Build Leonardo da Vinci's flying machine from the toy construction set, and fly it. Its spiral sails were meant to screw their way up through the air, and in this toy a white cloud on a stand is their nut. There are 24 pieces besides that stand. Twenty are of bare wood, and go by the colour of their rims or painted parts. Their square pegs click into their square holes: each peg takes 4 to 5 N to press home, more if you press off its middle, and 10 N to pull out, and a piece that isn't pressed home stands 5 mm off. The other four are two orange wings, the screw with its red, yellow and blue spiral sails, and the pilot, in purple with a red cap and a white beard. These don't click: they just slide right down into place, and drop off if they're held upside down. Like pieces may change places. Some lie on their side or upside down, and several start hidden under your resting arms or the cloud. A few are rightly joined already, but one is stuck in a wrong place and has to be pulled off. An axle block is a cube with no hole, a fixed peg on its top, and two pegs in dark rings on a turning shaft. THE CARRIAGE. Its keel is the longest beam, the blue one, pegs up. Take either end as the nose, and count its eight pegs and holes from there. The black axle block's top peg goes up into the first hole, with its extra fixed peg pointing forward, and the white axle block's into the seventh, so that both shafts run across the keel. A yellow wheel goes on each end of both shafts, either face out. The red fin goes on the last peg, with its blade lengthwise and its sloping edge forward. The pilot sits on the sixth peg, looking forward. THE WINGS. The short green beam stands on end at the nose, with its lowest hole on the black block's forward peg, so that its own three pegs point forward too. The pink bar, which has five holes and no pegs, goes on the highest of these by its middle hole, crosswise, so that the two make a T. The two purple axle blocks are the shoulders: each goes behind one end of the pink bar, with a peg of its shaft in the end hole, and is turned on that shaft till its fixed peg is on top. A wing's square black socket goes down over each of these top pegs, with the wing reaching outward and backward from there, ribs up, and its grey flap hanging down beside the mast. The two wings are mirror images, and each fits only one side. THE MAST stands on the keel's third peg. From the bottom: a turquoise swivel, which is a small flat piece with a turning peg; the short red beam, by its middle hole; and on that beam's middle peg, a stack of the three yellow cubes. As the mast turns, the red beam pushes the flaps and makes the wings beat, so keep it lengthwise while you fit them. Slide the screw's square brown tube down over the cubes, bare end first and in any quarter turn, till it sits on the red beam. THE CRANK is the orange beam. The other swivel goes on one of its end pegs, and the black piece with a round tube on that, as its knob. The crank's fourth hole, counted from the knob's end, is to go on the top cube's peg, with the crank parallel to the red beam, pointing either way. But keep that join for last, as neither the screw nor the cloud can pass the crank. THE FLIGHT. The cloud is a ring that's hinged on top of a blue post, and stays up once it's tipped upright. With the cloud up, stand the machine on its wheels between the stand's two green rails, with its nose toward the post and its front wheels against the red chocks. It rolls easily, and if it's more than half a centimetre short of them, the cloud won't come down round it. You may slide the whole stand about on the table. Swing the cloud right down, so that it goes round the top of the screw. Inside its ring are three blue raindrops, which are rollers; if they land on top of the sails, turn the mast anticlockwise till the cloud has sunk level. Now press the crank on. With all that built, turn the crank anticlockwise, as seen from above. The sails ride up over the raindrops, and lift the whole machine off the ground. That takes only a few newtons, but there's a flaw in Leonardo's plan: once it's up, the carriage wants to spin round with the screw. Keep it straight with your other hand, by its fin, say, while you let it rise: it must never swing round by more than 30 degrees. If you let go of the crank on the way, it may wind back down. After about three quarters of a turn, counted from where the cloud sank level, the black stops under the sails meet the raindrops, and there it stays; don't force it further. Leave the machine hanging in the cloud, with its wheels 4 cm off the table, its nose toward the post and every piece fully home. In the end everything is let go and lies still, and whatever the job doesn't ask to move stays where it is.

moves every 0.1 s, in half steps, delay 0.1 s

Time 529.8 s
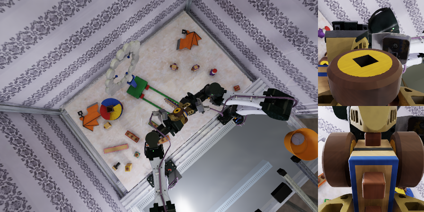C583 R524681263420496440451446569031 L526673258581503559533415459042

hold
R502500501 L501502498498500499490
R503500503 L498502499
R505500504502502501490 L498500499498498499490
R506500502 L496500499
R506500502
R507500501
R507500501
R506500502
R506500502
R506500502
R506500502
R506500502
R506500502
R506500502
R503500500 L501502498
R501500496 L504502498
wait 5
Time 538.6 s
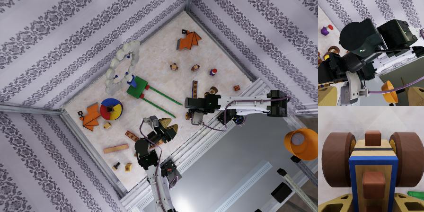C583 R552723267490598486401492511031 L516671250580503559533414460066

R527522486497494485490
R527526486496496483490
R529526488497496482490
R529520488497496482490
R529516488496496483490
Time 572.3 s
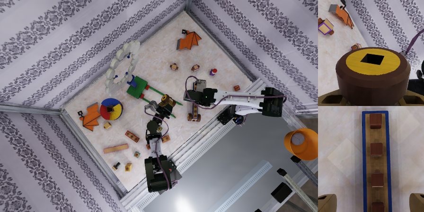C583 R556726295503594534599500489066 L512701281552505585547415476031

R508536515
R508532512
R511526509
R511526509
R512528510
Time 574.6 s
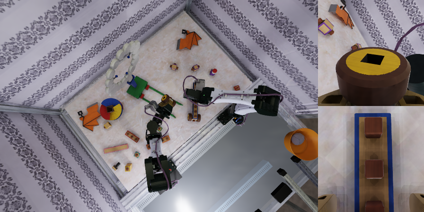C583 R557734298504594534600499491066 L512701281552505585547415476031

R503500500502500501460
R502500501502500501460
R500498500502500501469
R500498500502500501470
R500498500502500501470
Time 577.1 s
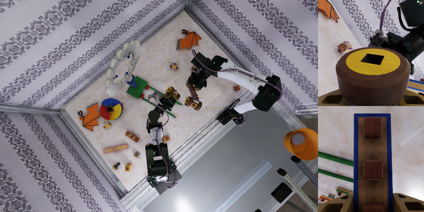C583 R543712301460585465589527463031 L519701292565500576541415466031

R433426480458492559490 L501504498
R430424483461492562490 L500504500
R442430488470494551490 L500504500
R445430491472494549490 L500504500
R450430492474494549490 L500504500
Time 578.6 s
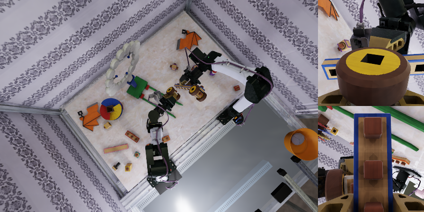C583 R530703300434547441575550456031 L519702292565501576540415466031

R481448497489498522490
R483450496488498521490
R483450496488498521490
R484450497488498521490
R484452497488498521490
R484452497489498519490
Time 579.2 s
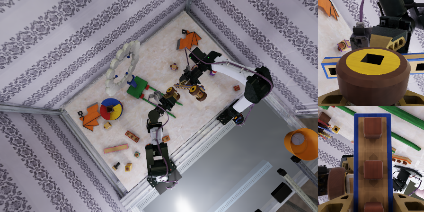C583 R529703300433546441574551456031 L519702292565501576540415466031

R484452497489498519490
R484452497489498519490
R484452494489498519490
R484452494489498519490
R485456496487498518490
R487458494489498517490
R488460495489498517490
R488462495490498515490
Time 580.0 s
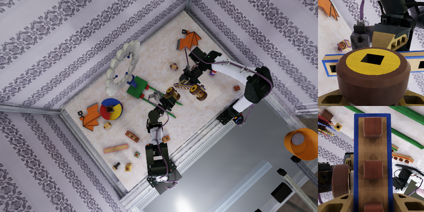C583 R529701300433544441573552456031 L519702292565501576540415466031

R488462495490498515490
R488464495490498515490
R490464494488498514490
R490464494488498514490
R490464494488498514490
R490464494488498514490
R490464494488498514490
R492468494490498512490
R493468489484498513490
R496468486481498513490
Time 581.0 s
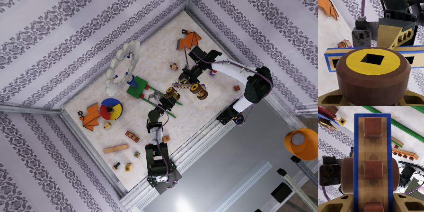C583 R527698300431539440570555455031 L519702292565501576540415466031

R497474487484498510490
R501480490488498505490
R502492494494500500490
R503502497498500496490
R503510500502500494490
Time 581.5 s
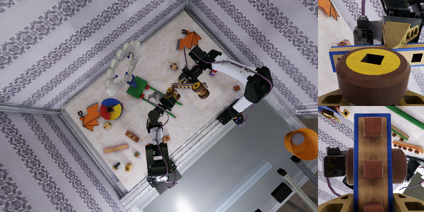C583 R527695299430535438569556453031 L519702292565501576540415466031

R503510500502500494490
R503508500502500494490
R503508500
R503506500
R503506500
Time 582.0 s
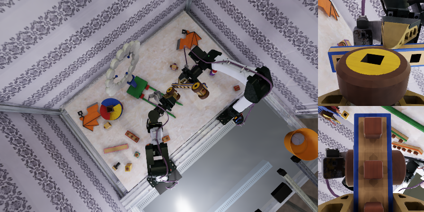C583 R527696300430536438569556454031 L519702292565501576540415466031

R503504500
R504504498
R504504498
R504504498
R504504498
R504504498
R504504498
R504504498
R504504498
R503504500
R501502498
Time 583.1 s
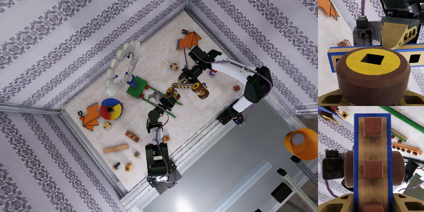C583 R527696300430536438569555454031 L519702292565501576540415466031

hold
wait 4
L505500507
L509502511
L510502513
L514502514
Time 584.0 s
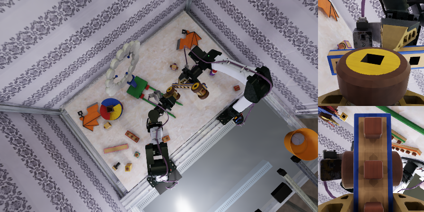C583 R527697300431537438570555454031 L519702293566501576540415466031

L513502516
L510502513
L507504514
L506504515
L505504512
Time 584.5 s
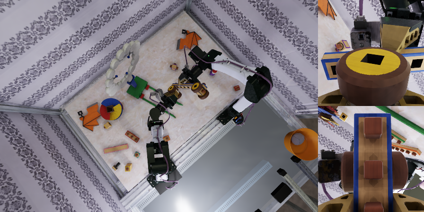C583 R527697299431537438570555454031 L522702295567501574539415465031

L505502509
L502502507
L500502506
L499502507
L499502507
L499502507
L499500507
L499500507
L499500507
L498500506
L498500506
L499500504
L499500504
L499500504
L499500504
L499500504
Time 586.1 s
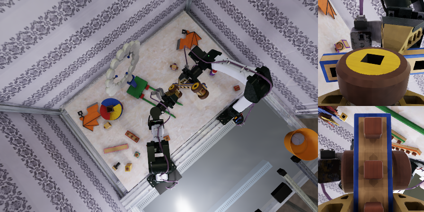C583 R527697299431537438570554454031 L522702295567501574539415465031

L499500504
hold
hold
hold
hold
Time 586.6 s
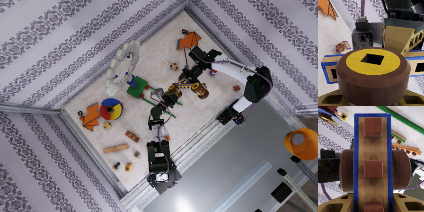C583 R527697299431537438570554454031 L522702296566501575540415466031

hold
R498500496
R498500490500496500490
R498500490 L501500498
R496500492 L503498500
R496502489
R497502487
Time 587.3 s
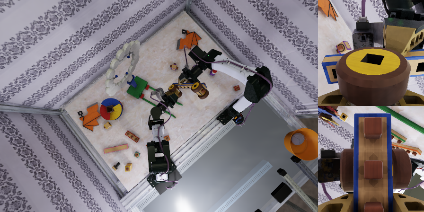C583 R527696299431537438570554454031 L522702296566501575540415466031

R497502487 L502498501
R496502489
R498502490 L496500505
R498502490 L492502506500498500490
R498502490 L485504511
R496500489 L480504512500496500490
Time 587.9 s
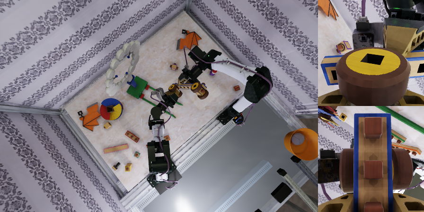C583 R527697299431538438571554454031 L522703296566501575540415467031

R497500487 L481504510
R499496486497494503490 L480502512500494500490
R499496486497494503490 L474504512500494500490
R497496485497494503490 L474502512500494500490
R499498483497494503490 L474504512500494500490
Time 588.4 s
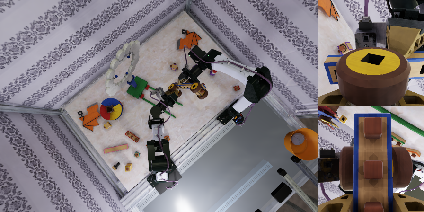C583 R527697300431539439571554454031 L521704298565501576540414467031

R500500484497494503490 L473504511500494500490
R500500484496494505490 L474506509497494500490
R499500483496494505490 L476508506497494500490
R499500483496496505490 L478510505497494500490
R499500483496496505490 L476510504497494500490
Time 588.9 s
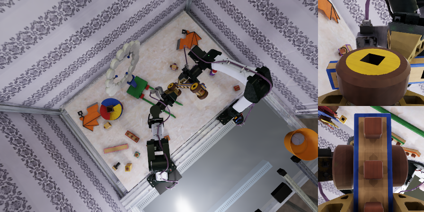C583 R527697300431539439571554455031 L521703298565501576540415467031

R499500483496496505490 L476510504497494500490
R499500483496496505490 L476510504497494500490
R499500483496496505490 L476510504497494500490
R499500483496496505490 L476510504497494500490
R500500484496496505490 L479510503497494500490
R501500483495496503490 L482510503497494500490
R503500484493496502490 L483510504
R503500484494496500490 L485510503
R503500484494496500490 L485510503
R503500484494496500490 L485510503
R503500484494496500490 L485510503
R503500484494496500490 L485510503
R503500484494496500490 L485510503
R503500484494496500490 L485510503
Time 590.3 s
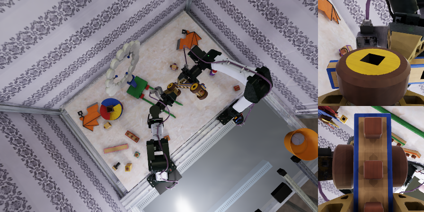C583 R526697300431539439570555456031 L520703298565501576540415467031

R503500484494496500490 L486510504
R504500485493496499490 L486508504497494500490
R504500485493498499490 L486510504497494500490
R504500485493498499490 L488510505497494500490
R505500488491498498490 L488508505497494500490
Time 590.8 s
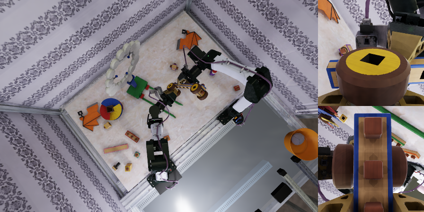C583 R526697300431539439570556457031 L520703298566501575540415466031

R505498488491498498490 L488508505497492500490
R505498488493498499490 L488508505497492500490
R505498488491498498490 L488508505497492500490
R505498488491498498490 L488508505497492500490
R505498488491498498490 L488508505497492500490
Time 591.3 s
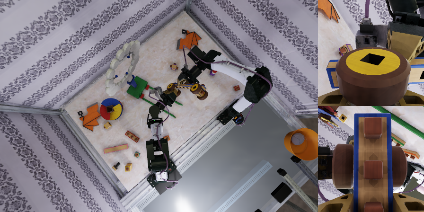C583 R526697300431539439570557457031 L520703298566501575540415466031

R505498488491500498490 L491508505497492500490
R505498488491500498490 L491510505497494500490
R505498488490500497490 L493510505497494500490
R505496488491500498490 L493510505497494500490
R505496488491500498490 L493510505497494500490
R505496488490500497490 L493510505497494500490
R505496488490500497490 L493510505497494500490
R505496488491500498490 L493510505497494500490
R505496488491500498490 L493510505497494500490
R505496488491500498490 L493510505497494500490
R505496488490500497490 L493508505497494500490
R505496488490500497490 L493508505497494500490
R505496488490500497490 L493508505497494500490
R505496488490500497490 L493510505497494500490
R505496488491500498490 L496510505497494500490
R505496488490500497490 L496512505497494500490
R505496488490500497490 L496512505497494500490
R505496488490500497490 L499512504497494500490
R505496488490500497490 L499512504497494500490
R505496488490500497490 L499512504497494500490
R505496488490500497490 L499512504497494500490
R505496488490500497490 L499512504497494500490
R505496488491500498490 L499512504497494500490
R505496488490500497490 L499512504497494500490
R505496488490500497490 L499512504497494500490
R505496488490500497490 L499512504497494500490
R505496488491500498490 L499512504497494500490
R505496488490500497490 L499514504497494500490
R505496488490500497490 L500514506497494500490
R505496488490500497490 L502514504497494500490
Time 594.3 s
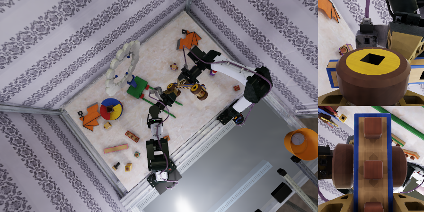C583 R526697300431539439570557457031 L520703298566501575540415466031

R505496488490500497490 L502514504497494500490
R505496488490500497490 L502516504497494500490
R505496488490500497490 L505516504497494500490
R505496488490500497490 L505516504497494500490
R505494488490500497490 L503516503496494499490
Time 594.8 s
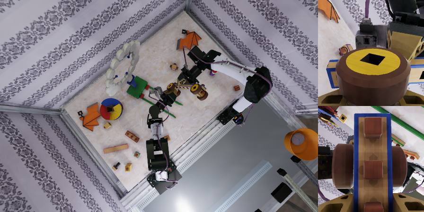C583 R526697300431539439570557458031 L520703298566500575540415466031

R505494488490500497490 L503516503496494499490
R505494488490500497490 L502516504496494499490
R505494488490500497490 L502516504496494499490
R505494488490500497490 L503516503496494499490
R505496488490500497490 L503516503496494499490
